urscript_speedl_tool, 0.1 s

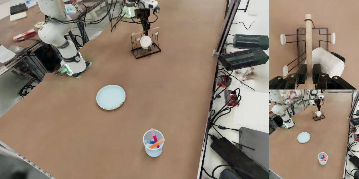R 23 569 1075, 0 100 0, 35 0 -94, 11. Camera 738, -8 75 66, 99 11 0

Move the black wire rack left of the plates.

speedl(in_tool([0.000, 0.000, 0.000, 0.05, -0.04, 0.00]), a=5)
rq_move(145)
